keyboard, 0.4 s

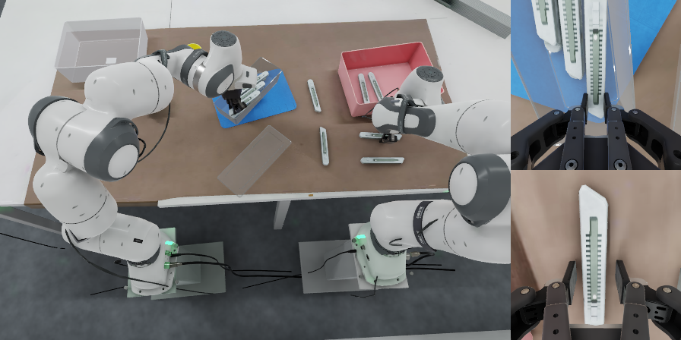R 450 1010 533, 1 100 -1, -9 -1 -100, 41. L -97 976 632, -1 100 0, 65 0 -76, 22. Camera 1026, -2 93 37, 100 2 0

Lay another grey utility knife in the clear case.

R> d1 f1 x4 L> a1 x18
